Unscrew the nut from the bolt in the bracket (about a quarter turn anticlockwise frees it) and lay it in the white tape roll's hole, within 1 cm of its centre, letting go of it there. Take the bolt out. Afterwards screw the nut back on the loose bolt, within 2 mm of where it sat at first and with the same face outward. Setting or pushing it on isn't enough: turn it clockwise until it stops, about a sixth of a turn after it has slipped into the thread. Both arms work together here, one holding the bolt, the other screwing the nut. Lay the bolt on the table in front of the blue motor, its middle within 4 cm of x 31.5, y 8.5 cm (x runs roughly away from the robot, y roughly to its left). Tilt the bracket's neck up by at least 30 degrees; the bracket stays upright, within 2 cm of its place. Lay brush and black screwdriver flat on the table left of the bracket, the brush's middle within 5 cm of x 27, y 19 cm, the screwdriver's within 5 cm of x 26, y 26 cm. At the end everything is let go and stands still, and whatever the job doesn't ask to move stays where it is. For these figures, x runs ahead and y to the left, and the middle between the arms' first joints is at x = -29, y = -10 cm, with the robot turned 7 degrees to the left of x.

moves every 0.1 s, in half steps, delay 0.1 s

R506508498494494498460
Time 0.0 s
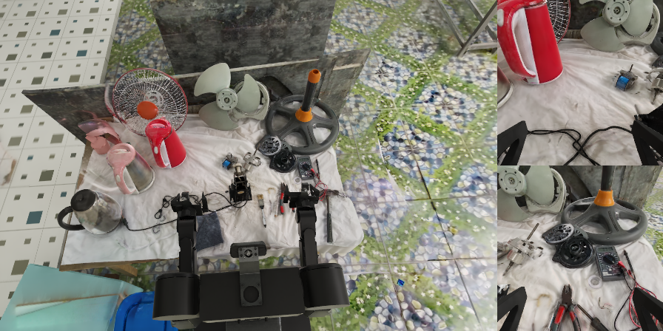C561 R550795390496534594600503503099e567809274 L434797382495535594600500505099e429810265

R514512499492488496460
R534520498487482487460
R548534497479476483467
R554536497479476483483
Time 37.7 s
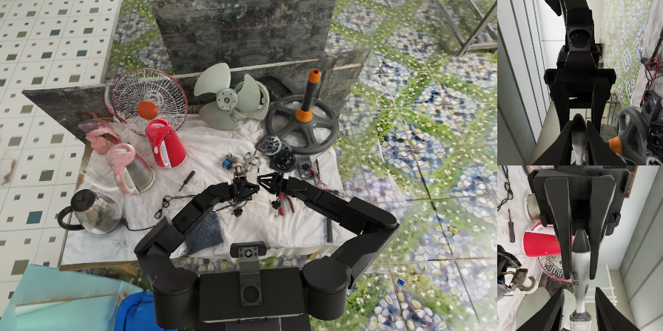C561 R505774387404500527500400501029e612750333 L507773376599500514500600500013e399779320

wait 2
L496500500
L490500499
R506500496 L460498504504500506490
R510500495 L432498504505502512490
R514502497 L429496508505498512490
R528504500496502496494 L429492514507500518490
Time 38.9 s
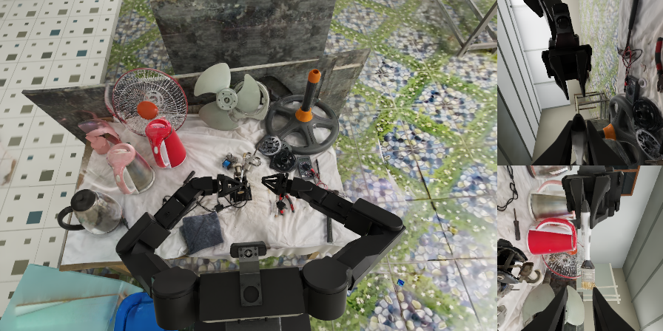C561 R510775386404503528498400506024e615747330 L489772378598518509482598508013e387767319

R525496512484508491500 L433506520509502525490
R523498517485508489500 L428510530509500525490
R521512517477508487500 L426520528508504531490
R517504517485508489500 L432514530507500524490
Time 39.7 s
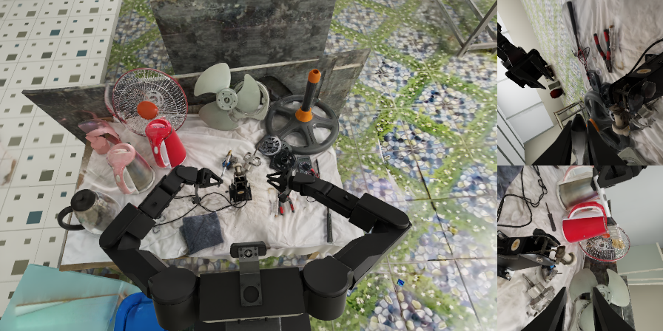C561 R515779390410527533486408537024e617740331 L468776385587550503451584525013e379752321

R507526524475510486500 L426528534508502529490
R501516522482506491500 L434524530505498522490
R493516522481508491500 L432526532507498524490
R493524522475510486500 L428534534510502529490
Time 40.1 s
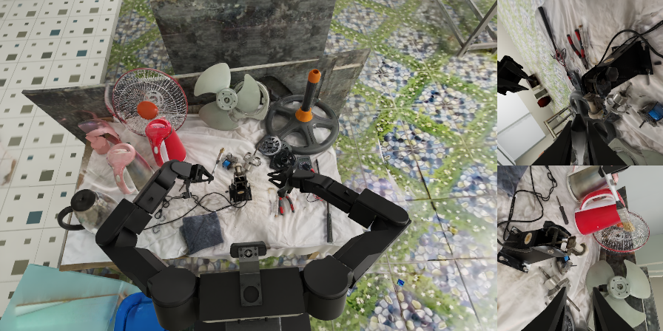C561 R517783393415541533481418555024e616737334 L457781391575566503437570534013e378747323

R493516522483506489500 L438528528505500522490
R491516521482506491500 L438534530505500522490
R493526522475510488500e474504527 L436544532508502529490
R491520521481508491500e475506525 L446536529505498522490
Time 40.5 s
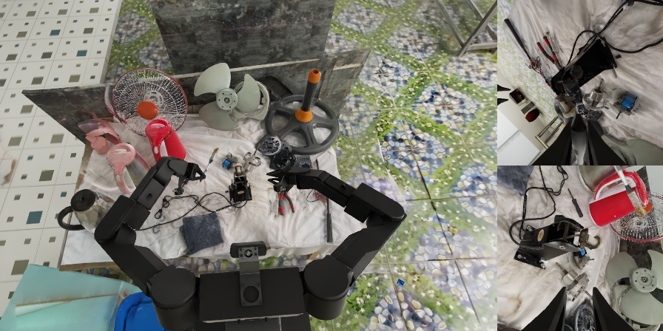C561 R517789395421555529477431569024e612737338 L446788397562578506427555541013e379744325

R487512523482508493500 L456538525505502522490e505478516
R490512525479510489500 L456550529508506529490e513480523
R488508527484508491500 L462544526507502522490
R485510523482508491500 L467548522505502520490
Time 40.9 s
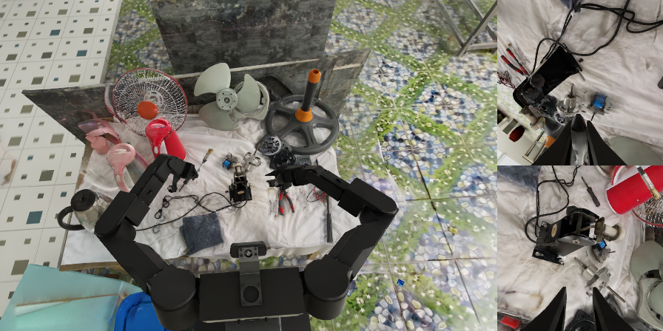C561 R514791398426563525477442578024e607737343 L438796402549587508421540546013e381741328

R487520519475510488500 L463560524508506529490
R487514523482508491500 L475550521505502520490
R485516521483508489500 L479552517505502520490
R489524515475510486500 L473562520508506527490
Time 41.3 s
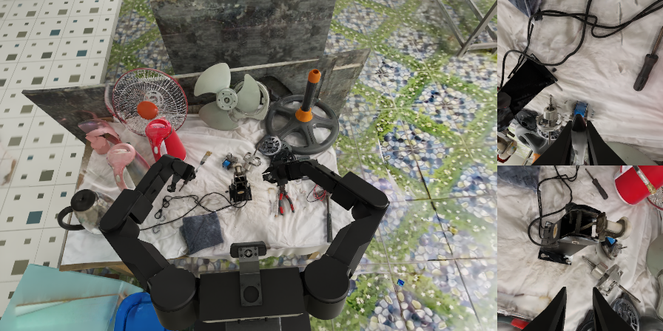C561 R512795400433572518478458588024e601736348 L433806406532594513417521552013e384742332

R487520517481508489500 L481554511505504520490
R485516517483508489500 L485558509503502518490
R487518513479508489500 L483570509505504520490
R483518517481508489500 L486580505503502518490
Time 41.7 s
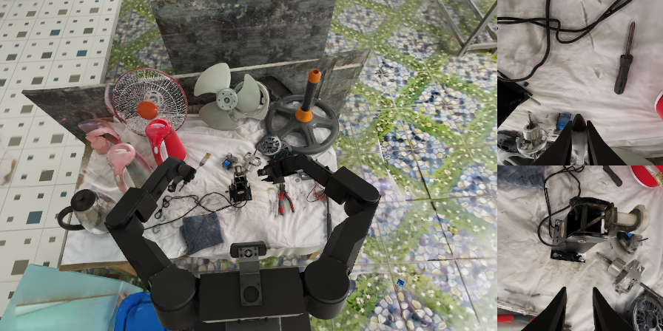C561 R510798401439579509480474595024e594736352 L430816411518597519418505556013e388744335

R481518515481508489500 L490584497499500510490
R485518513481508489500 L488596491496500506490
R485518513483508487500 L485602489494498506490
R489512511488506491500 L487574489494496506490
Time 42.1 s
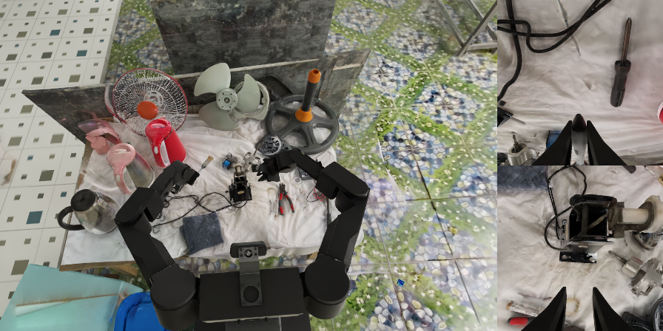C561 R507802401446584500484490598024e586735357 L430829413514597521419500558013e395748339

R473518508488506493500e457510518 L485572487494496504490
R462528506482508491500e441516521 L487578489
R454528503486504495500 L487578483494496502490
R464530496494502498500 L489564477492496502490
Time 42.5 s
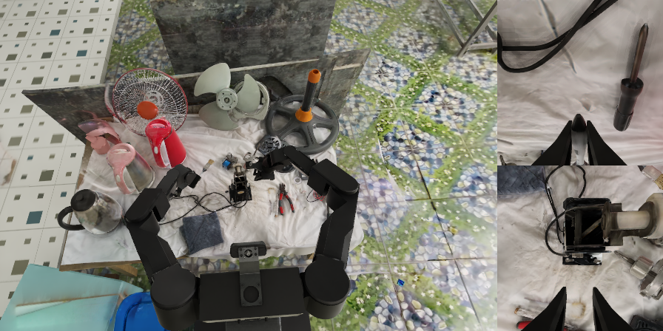C561 R499804403449586494487498599024e579736360 L430840413514597520419500558013e400752341

R494526498 L485538485496498502490
R504518496 L487528487
R504512498 L491524485496498502526
R504512500 L495522484496498502526e504504502
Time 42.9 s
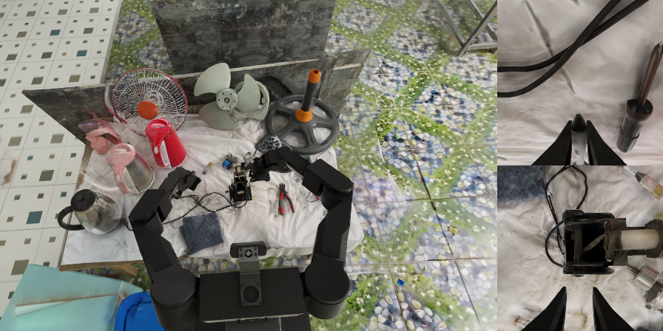C561 R498805402449586494487499599024e576737361 L429842414513597520418499557017e402754342

R504512498 L499522484496500502521
R502510500 L497516486
R502510498 L498508494
R500508498 L498506496
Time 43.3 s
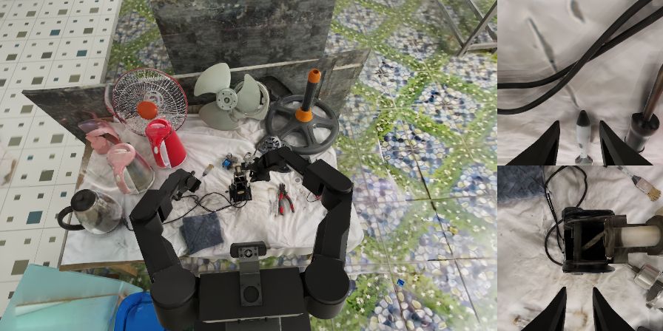C561 R499806402450586494488500599024e575737361 L429844412513597519418499558037e403754342

R496504498 L498506496
R496500498 L498506496
L498506496
L498502496
L500500496
L500486496
L498474494
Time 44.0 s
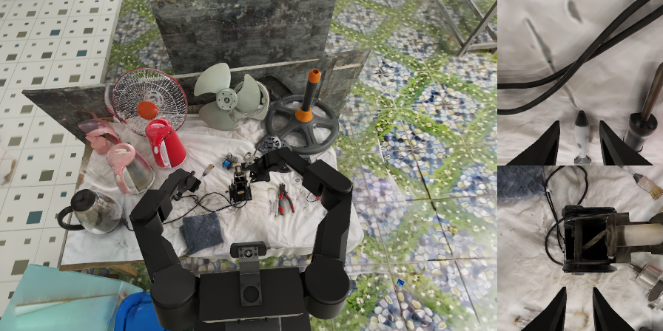C561 R499807402450586494488500599024e575738361 L428844412512598519418499557037e402754342

L502458496
L490452499
L492448508
L495448512
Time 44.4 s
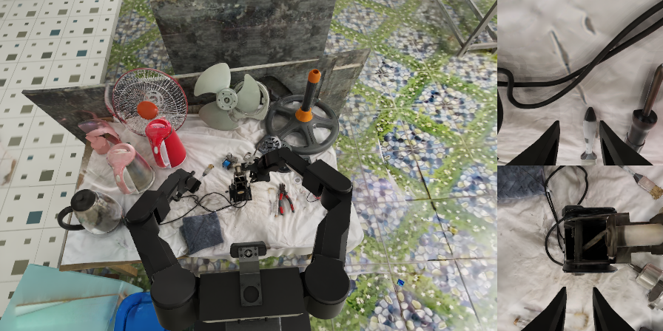C561 R499807402450586494488500599024e575738361 L429840409511598516418500558037e399752340

L499460510
L494468508
L492468508
L491464510
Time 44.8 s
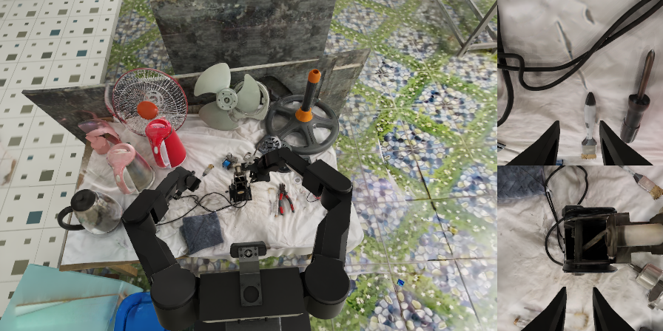C561 R499807402450586494488500599024e575738361 L429837409512598516419500558037e397750340

L491462510
L493464510
L492468508
L491472510
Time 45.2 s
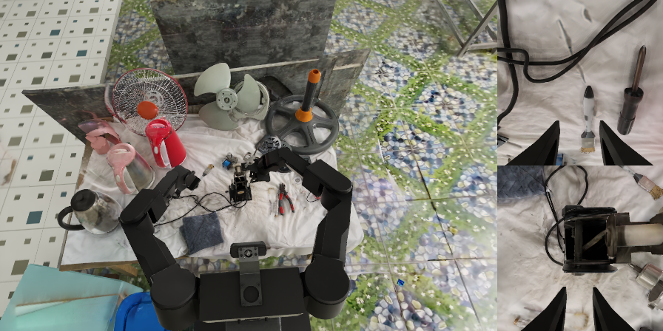C561 R499807402450586494488500599024e575738361 L429834409512598517419500558037e396749339

L492478508
L492480508
L492480508
L492480508
L492480508
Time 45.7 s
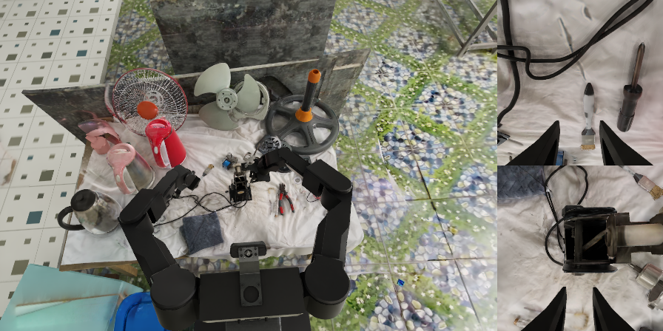C561 R499807402450586494488500599024e575738361 L429833409512598517419500558037e395748339

L492484508
L498492504
hold
hold
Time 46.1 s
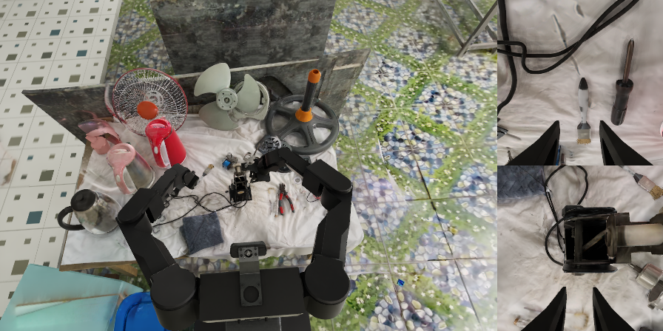C561 R499807402450586494488500599024e575738361 L428831410513598518418500558037e394747339

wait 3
L500482500498496500487
L500464500496492500487
L506454502494484498493
L510456503488474495500
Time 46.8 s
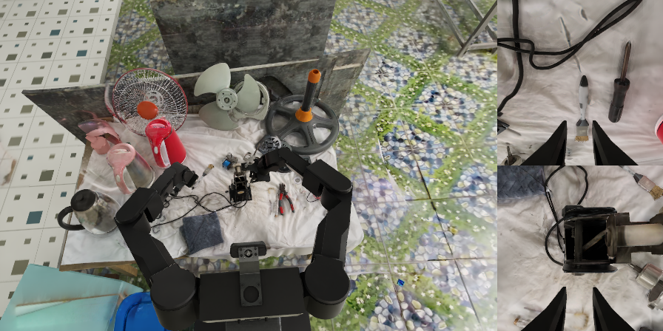C561 R499807402450586494488500599024e575738361 L428825410511598515414502551023e393746338

L514464499484472493500
L514470501484470495500
L518470501486470495500
L528470502486472493500
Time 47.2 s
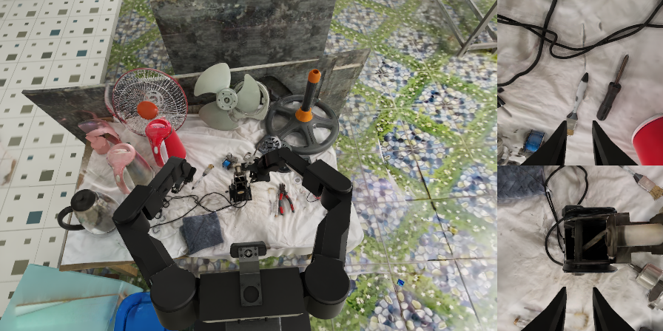C561 R499807402450586494488500599024e575738361 L426820409511599506405509529023e392744338

L536472500484472493500
L536472502484472495500
L536474500484472495500e525478523
L536474500484472493500e525474525
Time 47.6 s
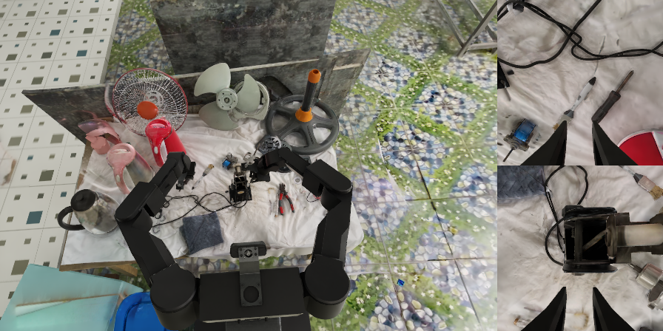C561 R499807402450586494488500599024e575738361 L430813408517598496401517499023e394742341

L528476500484474499500
L532482496482472497500
L536486496482472495500
L536484498482470495500e531476526
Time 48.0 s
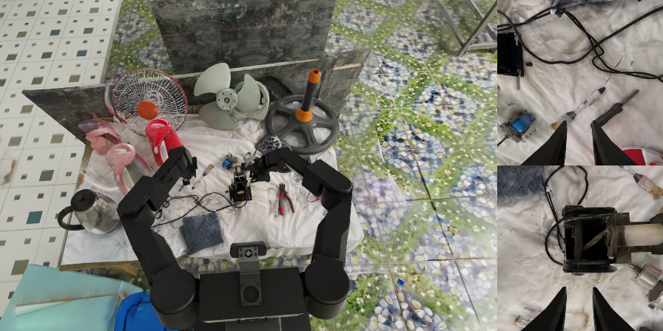C561 R499807402450586494488500599024e575738361 L434808406520597487405517475023e398738344

L532482502484468497500e531470526
L520484503484470503500
L530492498482468497500
L532496496482468497500
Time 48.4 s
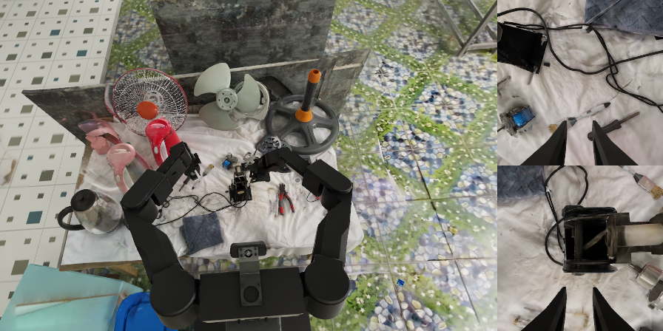C561 R499807402450586494488500599024e575738361 L439804405527594481415514450023e402734348

L538494496482468495500e533482522
L538492498482468495500e535478522
L522494503484470505500
L530498500482468499500
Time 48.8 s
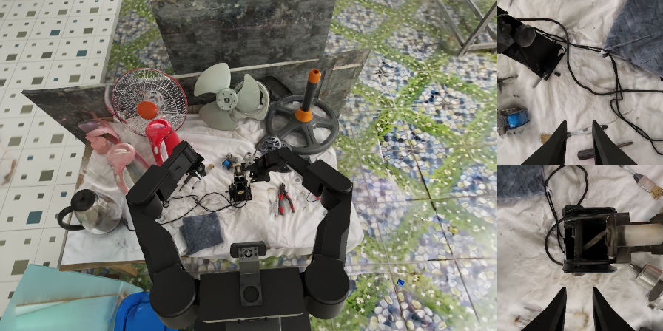C561 R499807402450586494488500599024e575738361 L445801403536590476430509429023e407732351

L536502496482468497500
L538506494482466495500
L538508494480466493500e527508512
L539520488478468493500e527516510
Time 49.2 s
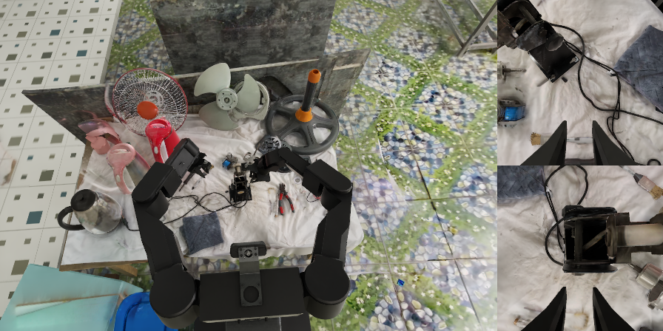C561 R499807402450586494488500599024e575738361 L453798403548584475451503413023e410732352

L526522494480468503500
L537516492480466495500
L545526487479466491500
L510530499479466509500
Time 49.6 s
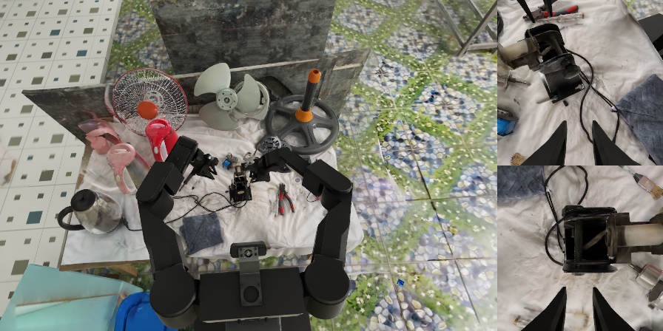C561 R499807402450586494488500599024e575738361 L460799401557579475469493405023e412733353

L506518504480462505500
L498522508482464507500
L508534496478464503500
L493560482475468515500
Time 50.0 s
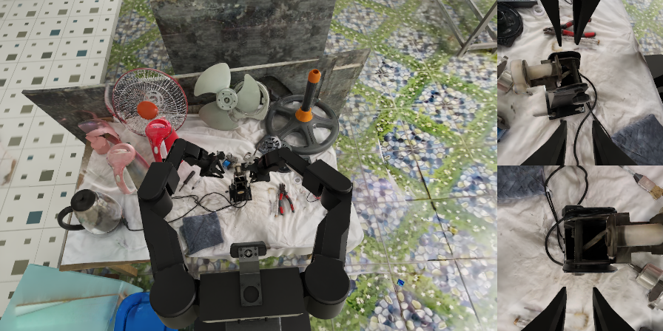C561 R499807402450586494488500599024e575738361 L468799403567572482497477403023e414733354

L503546478483482511500
L521526479492494504500
L529516490494494500500
L521518487494496502500
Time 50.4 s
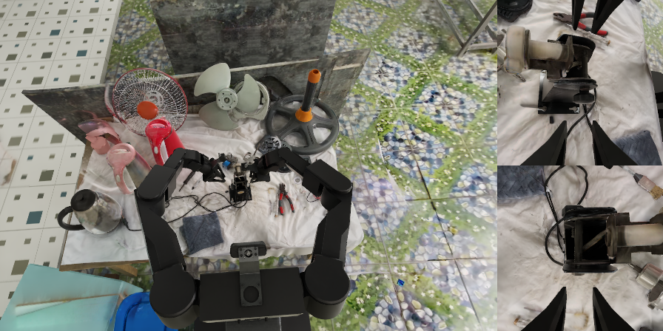C561 R499807402450586494488500599024e575738361 L471804401568572484510470405023e413733353

L515522489494496504500
L511518487
L511522487
L513522489
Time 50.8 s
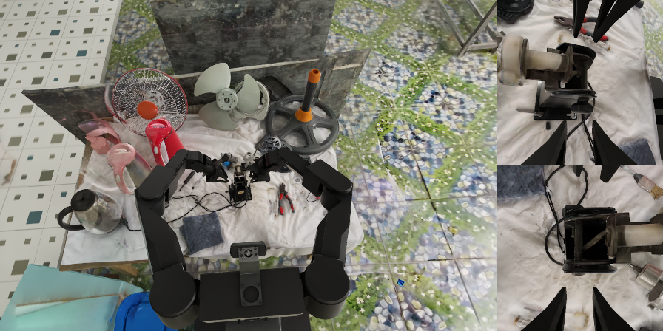C561 R499807402450586494488500599024e575738361 L473804401567572485513469406023e413733353

L517522489
L517524487
L515524487
L513522485
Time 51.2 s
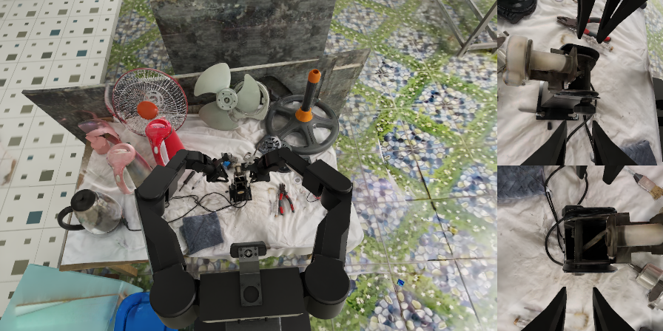C561 R499807402450586494488500599024e575738361 L473805402567573486514469406023e413733353

L513522485
L513522485
L513522485
L509518486
L502512494
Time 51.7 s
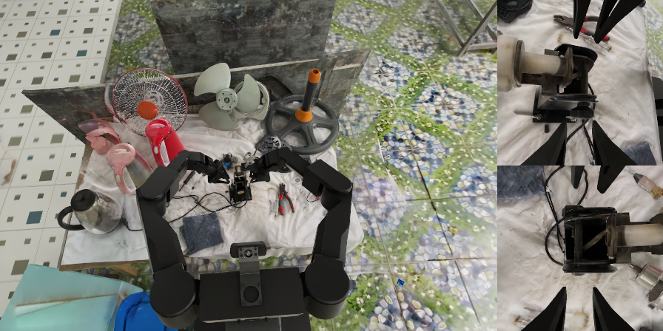C561 R499807402450586494488500599024e575738361 L474807400567573484513468406023e414734354

L502504498
hold
hold
hold
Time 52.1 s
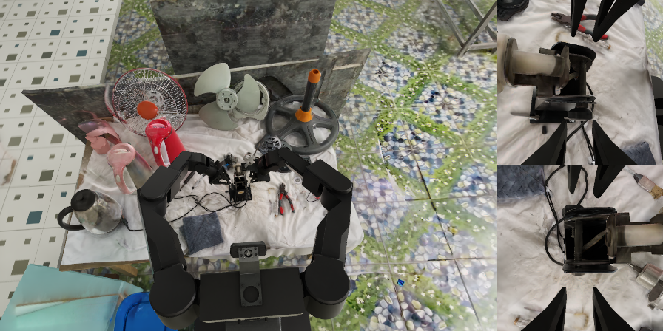C561 R499807402450586494488500599024e575738361 L475807400567573484512468406023e415734354

hold
R498502500 L502504498
R494504500 L508506498
R490508497 L512508495
R486510495 L516506495
R486512493 L516504493
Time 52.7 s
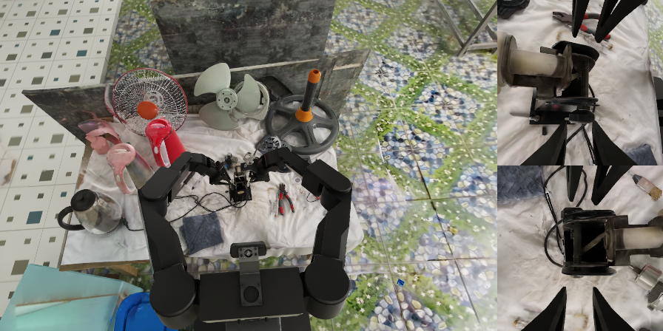C561 R497807402450586494488500599024e575738361 L476809399566573484513468406023e415735354

R494512494 L512502495
R494514496 L512502495500504498500
R492514496 L514502497
R492514496 L514502501
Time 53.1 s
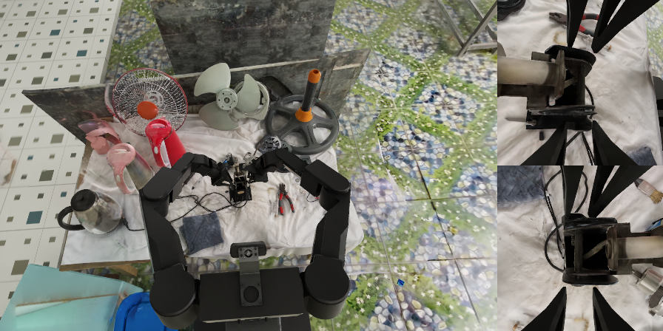C561 R496807402449586494488500599024e574738361 L479810398566573483511467406023e416736354

R494512496 L508500504
R498512498 L502498504
R498512496 L502498504
R500512496 L502498504
